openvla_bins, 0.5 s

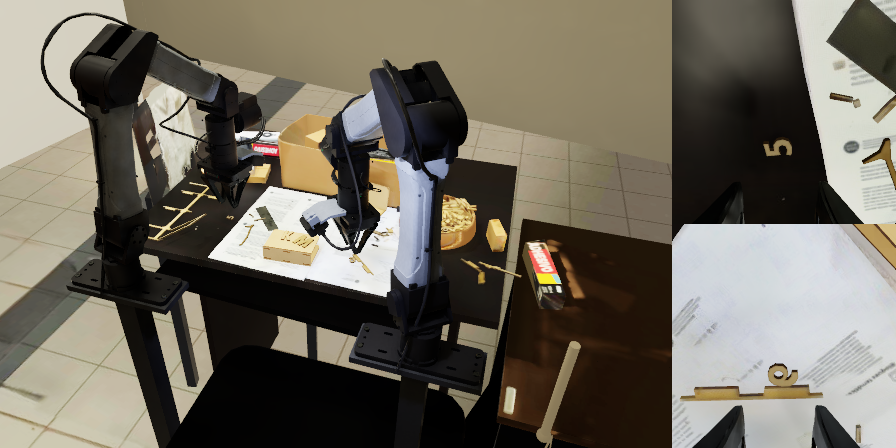R 33 38 1108, 1 82 57, -44 -51 74, 31. L -234 -54 1233, -1 83 56, 85 30 -44, 34. Camera 712, 0 -82 -57

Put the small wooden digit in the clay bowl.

127 143 138 128 128 128 80 127 152 145 130 127 128 84
